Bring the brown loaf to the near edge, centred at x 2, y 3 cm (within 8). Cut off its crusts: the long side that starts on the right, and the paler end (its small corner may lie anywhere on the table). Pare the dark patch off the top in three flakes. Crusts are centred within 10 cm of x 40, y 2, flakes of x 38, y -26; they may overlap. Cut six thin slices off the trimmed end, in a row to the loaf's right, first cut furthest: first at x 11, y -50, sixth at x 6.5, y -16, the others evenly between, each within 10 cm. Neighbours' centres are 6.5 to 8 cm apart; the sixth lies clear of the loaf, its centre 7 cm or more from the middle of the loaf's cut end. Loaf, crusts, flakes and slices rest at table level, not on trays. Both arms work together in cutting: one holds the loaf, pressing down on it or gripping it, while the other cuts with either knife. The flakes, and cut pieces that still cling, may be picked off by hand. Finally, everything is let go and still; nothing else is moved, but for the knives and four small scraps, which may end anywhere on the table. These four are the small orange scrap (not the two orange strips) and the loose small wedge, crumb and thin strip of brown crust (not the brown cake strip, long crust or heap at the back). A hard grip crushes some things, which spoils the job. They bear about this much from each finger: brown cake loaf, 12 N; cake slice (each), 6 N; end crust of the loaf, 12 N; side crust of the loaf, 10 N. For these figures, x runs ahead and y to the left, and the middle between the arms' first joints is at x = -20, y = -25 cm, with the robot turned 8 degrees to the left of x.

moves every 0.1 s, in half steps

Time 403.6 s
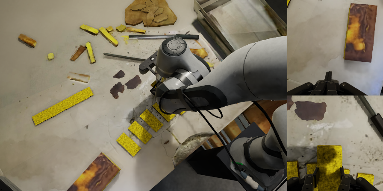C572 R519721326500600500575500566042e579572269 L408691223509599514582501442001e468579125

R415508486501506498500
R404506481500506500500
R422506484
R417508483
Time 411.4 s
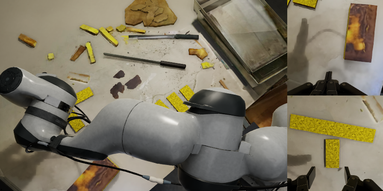C572 R422707297501600500577499563060e533612261 L408691223509598514582501442001e468579125

hold
hold
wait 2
L500500500500500500540
L500500500500500500540
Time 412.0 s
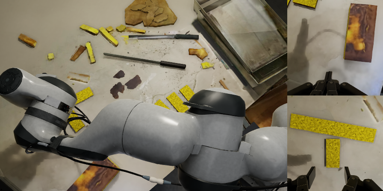C572 R422707297501600500577499564060e533612260 L408691223509598514582501442001e468579125

L500500500500500500540
L500500500500500500540
L500500500500500500540
L500500500500500500540
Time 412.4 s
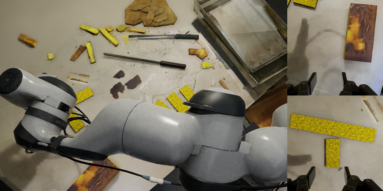C572 R422707297501600500577499564060e533612260 L408691223509598514582501442060e468579125

L500500500500500500537
L500500500500500500524
L500500500500500500511
hold
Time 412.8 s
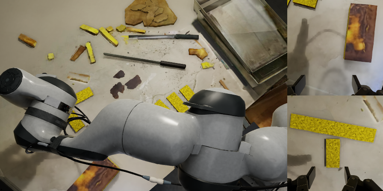C572 R422707297501600500577499564060e533612260 L408691223509598514582501442090e468579125

hold
hold
hold
hold
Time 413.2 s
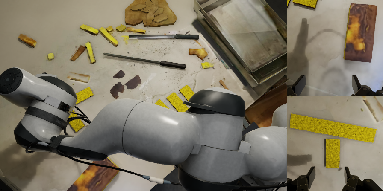C572 R422707297501600500577499563060e533612261 L408691223509598514582501442090e468579125

hold
hold
hold
hold
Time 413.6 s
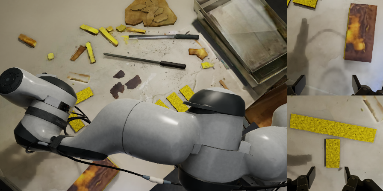C572 R422707297501600500577499563060e533612261 L408691223509598514582501442090e468579125

hold
hold
hold
hold
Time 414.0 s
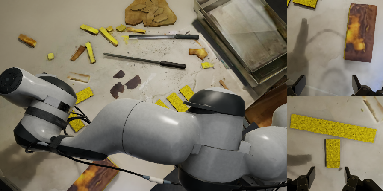C572 R422707297501600500577499564060e533612261 L408691223509598514582501442090e468579125

done
